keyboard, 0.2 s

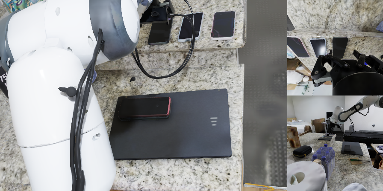R -111 610 941, 3 93 37, -99 -3 16, 88. Camera 789, -17 69 70, 97 24 0

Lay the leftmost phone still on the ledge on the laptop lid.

> f1
